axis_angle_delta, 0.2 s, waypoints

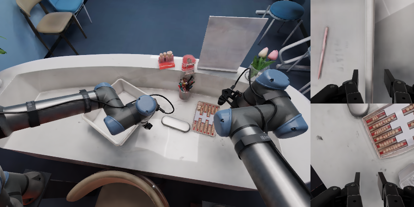R 388 -454 183, -12 18 -98, 81 -55 -20, 28. L 394 -40 89, 14 28 -95, -44 -84 -31, 40. Camera 89 -236 869, 48 14 -86, 15 -99 -7

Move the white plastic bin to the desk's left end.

right position: 0.0 0.0 0.0; gripper: 2.8
left position: 0.3 0.4 -0.6; rotation: 0.94 -0.31 0.12 0.1; gripper: 0.0
